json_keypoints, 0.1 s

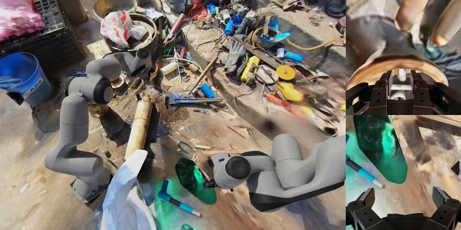R -83 -162 307, 2 -1 -100, 27 -96 1, 85. L 734 232 53, 34 7 -94, 11 99 11, 28. Camera -229 26 1253, 45 1 -89, 0 -100 -1
{"right": {"points": [-85.6, -160.8, 427.2, -97.3, -111.1, 306.6, -69.2, -212.2, 307.9]}, "left": {"points": [692.6, 224.0, 165.2, 736.3, 255.7, 55.4, 731.2, 208.4, 50.1]}}

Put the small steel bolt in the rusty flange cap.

{"right": {"points": [-85.6, -160.7, 427.1, -97.3, -111.0, 306.5, -69.2, -212.1, 307.7]}, "left": {"points": [692.5, 223.1, 172.7, 736.3, 254.8, 63.0, 731.2, 207.6, 57.7]}}
